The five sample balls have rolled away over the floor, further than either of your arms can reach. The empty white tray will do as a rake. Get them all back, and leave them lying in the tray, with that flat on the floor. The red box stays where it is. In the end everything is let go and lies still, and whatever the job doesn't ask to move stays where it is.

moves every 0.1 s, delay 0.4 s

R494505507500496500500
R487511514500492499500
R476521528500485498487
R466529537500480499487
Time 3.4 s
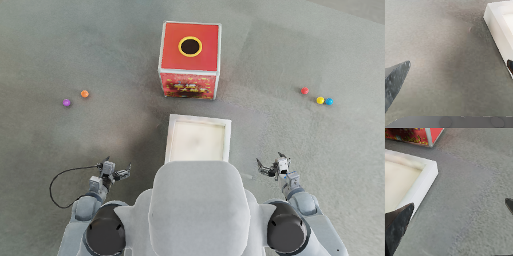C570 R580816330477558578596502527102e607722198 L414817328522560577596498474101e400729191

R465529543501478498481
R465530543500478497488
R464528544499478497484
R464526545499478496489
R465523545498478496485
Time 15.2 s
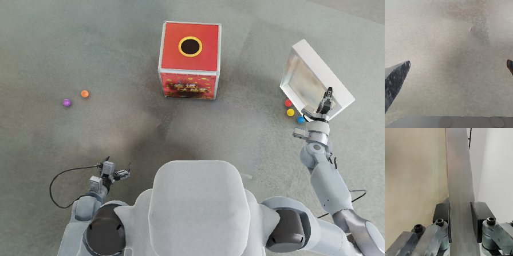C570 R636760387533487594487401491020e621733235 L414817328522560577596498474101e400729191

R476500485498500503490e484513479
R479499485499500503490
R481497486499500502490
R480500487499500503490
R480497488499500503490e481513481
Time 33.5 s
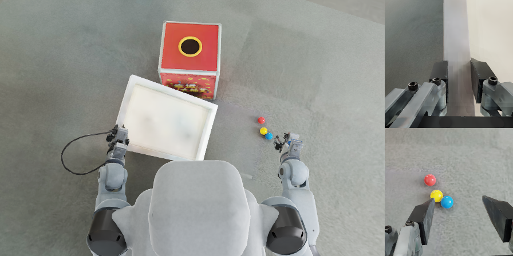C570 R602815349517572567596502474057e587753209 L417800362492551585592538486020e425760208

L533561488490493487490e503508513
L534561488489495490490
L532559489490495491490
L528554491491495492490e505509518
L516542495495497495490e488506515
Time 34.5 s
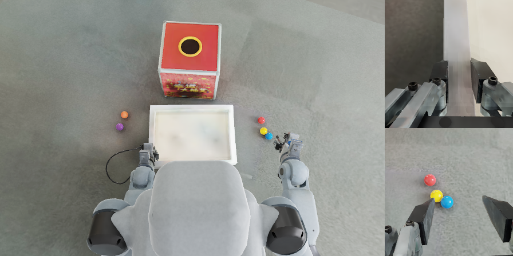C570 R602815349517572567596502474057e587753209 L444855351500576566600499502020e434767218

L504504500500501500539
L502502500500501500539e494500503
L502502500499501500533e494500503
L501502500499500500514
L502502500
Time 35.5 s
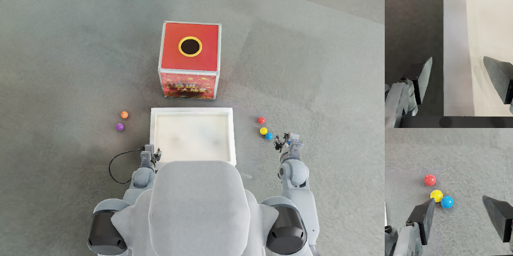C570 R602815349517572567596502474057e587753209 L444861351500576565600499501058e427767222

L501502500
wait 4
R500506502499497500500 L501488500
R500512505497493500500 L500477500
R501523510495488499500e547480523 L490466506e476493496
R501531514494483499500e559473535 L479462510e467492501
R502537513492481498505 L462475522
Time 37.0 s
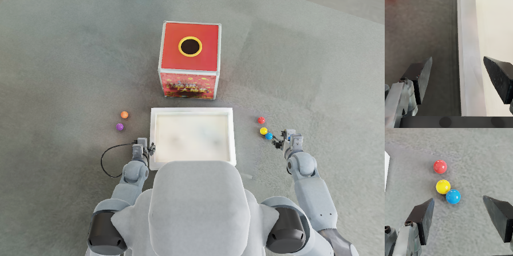C570 R600829355499579562600500502060e609743223 L435849357501576565600498501058e416765224

R503527512495487499500 L455504523
R505521512496490499500 L461502519
R503514507497493499500e501499523 L475502513
R502508506499496499500e502497516 L483501508e488494511
R501504503 L493500503e490495506
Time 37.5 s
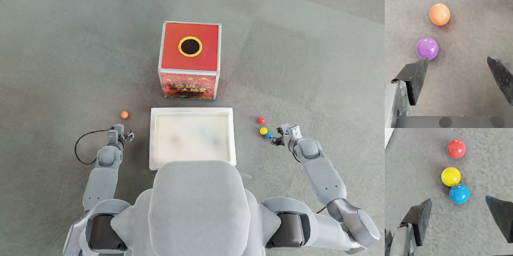C570 R600846362482586548594501534064e620738246 L407850374500576565600499501066e402763240

L497500500
hold
hold
hold
hold
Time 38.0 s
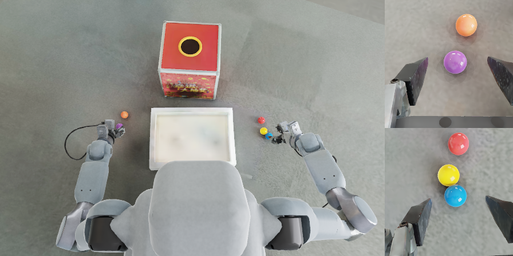C570 R602851364478588543591501542064e621738255 L397850379500576565600499501066e397761246

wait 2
R499507501 L500508503
R498515503 L499515505
R497528504 L499528508
R497537506 L499536510
R498535505 L499535508
R500528504 L498529506
R502517503 L498519505
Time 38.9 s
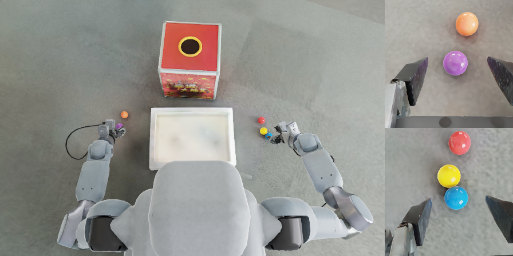C570 R601855366478587543590501543064e619741257 L397854381500575566600499501066e398762249

R501511501 L500513503
R502505501500501500460 L500506501500500499460
R501502501500501500460 L501503500500500499460
R501500501500500500460 L500501500500500500460
R501499501500500500463 L500500500500500500464
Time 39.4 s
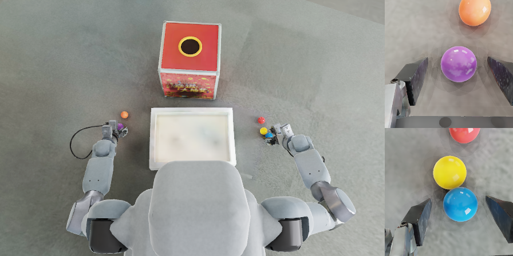C570 R599869368478588543590501543064e612749263 L397867385500576565600499501066e402764258

R501499500500500500463 L501500500500500500464
R500500500500500500463 L501500500500500500464
R496488499 L505488500
R492476499 L510476499
R487465501 L513465499
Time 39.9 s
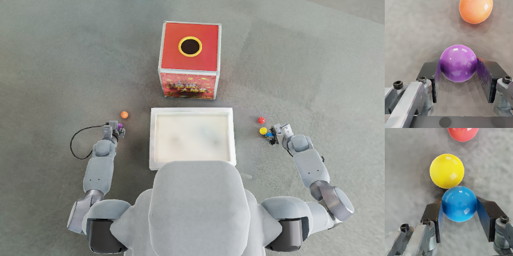C570 R599870368478588543591501543037e611749263 L397868385500576565600499501037e402764259

R484461501 L514462498
R487469501 L512470500
R491480501 L508480500e491494493
R497492500e506492500 L503492498e492495497
R499497500e504494502 L501499498
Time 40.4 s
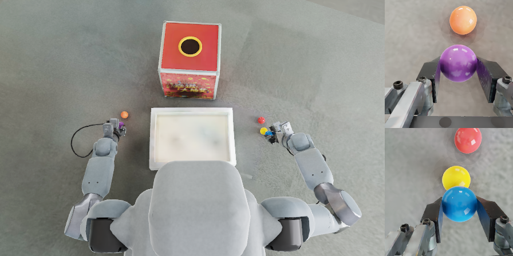C570 R596860368479588543591501542037e615745260 L400859384500576565600499502037e401764254

L501502497
L501502497
L501502498
L500502498
L500502498
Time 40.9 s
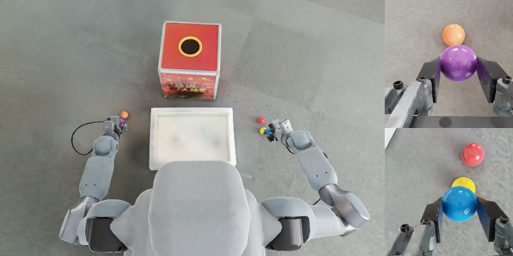C570 R593854368478588543590501543037e618742258 L403851385500575566600499501037e399762251

L500501498
L500501498
L500502498
L500501498
L500501498
L500502498
R489498499 L511500499
R477497499 L522499499
R453494497 L546495500
R437492496 L559493501
R427490496 L569492503e521511503
R428490497e485515507 L567492503e521510506
R429494496e489509517 L568493505
R429496496 L569495506
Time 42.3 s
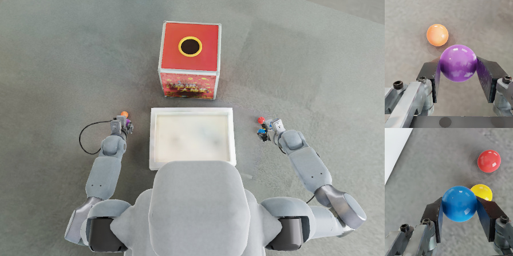C570 R582852368480588543591500542037e616744258 L414850384499576565600500502037e403765251

R431500496 L562501505
R435503496e480512526 L556505504e520506516
R456515497e483509522 L537517502e508502517
R473525499 L522527501
R492530499 L509529499
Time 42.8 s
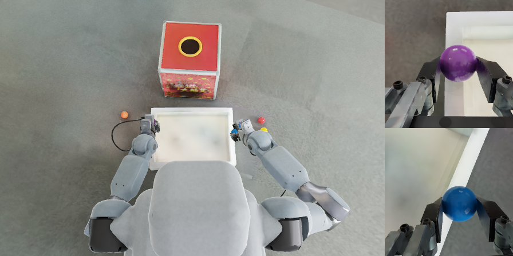C570 R547849367479588543591501541037e608752263 L447848385499576565600499502037e417771253

R495526499 L507526499
R498518500e498497514 L504517500e495498512
R498511500e502494516 L502511500e491497512
R502505502500499499518 L499504502500501501519
R502502501500500500518 L500502501500501500519
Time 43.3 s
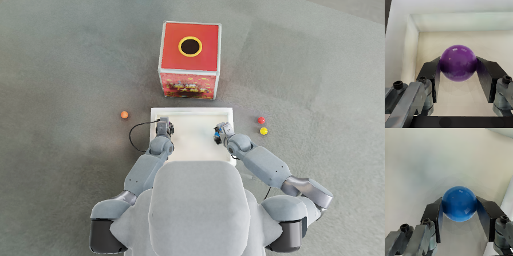C570 R530859366478587543591502543037e600757271 L462857385500575566600499501037e423772259

R501501501500500500516 L499501500500500500517
R500501500500500500505 L499501500500500500506
hold
hold
hold
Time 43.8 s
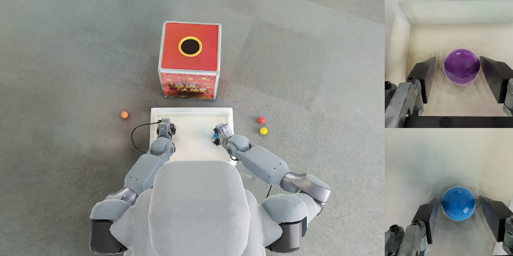C570 R529862366478588543590502543051e600756275 L463861385500576565600499501052e422772262

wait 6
R500489500 L500489501
R500478500 L500479501
R510467503 L491467503500500500500
R520462504501502500500e528475503 L483464501499501500500e473491498
R542477507502504500500e533469501 L462476507498502500500e461486505
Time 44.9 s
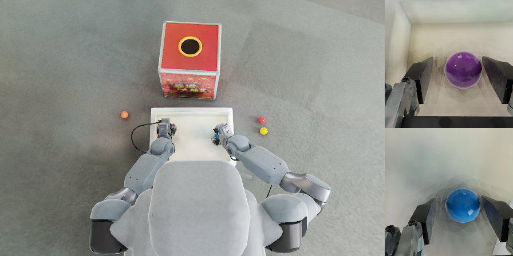C570 R529862366478588543590502543054e601755275 L463861385501576565600499501055e421772262

R554492509503503501500 L449490511498504501500
R565502506501505500507 L439498513497503501506
R567503506501505500507 L438501512496503501506
R566502508502505500507 L437501512497503501507e462475517
R568503507502506499500 L437501512497503501500e464472518
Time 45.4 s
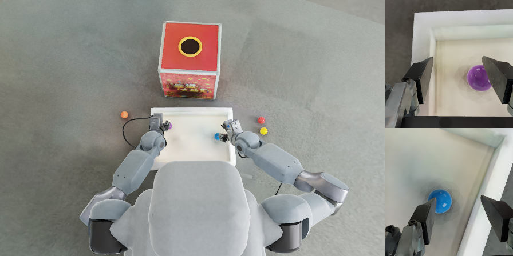C570 R544850368478586546592502539054e612745274 L450849388503578562600499497055e408766263

R563502506501505500505 L440503510496504502505
R560502506501505500500 L445503509496503501500
R552501507502505499500 L453502507497502501500
R542502504501504500500 L460502506497502501500
R527501502 L475502504e490486512
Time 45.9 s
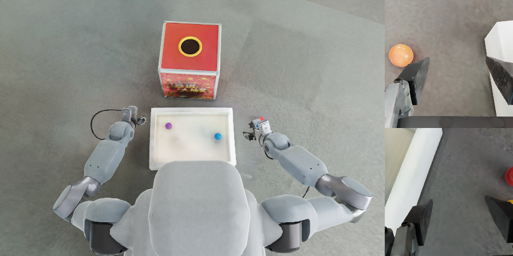C570 R573851370481585549595502532063e622735269 L422850394507582558600498491064e392756270

R520500502 L483501503e491488510
R508499502 L493502500
R504499502
R502498502
R501498502
